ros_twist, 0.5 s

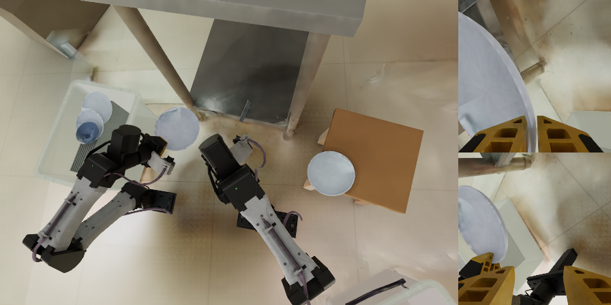R 162 -50 418, 34 47 -81, -55 -60 -58, 36. L 191 151 355, 51 -25 -82, -70 43 -57, 4. Camera 31 -214 1126, 21 17 -96, 17 -98 -14

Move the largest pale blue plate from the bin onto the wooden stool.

right_twist: {linear: {x: 0.007, y: 0.028, z: -0.019}, angular: {x: -0.02, y: -0.02, z: 0.04}}
right_gripper: {position: 0.036}
left_twist: {linear: {x: -0.011, y: -0.043, z: 0.011}, angular: {x: -0.03, y: -0.03, z: -0.20}}
left_gripper: {position: 0.000}
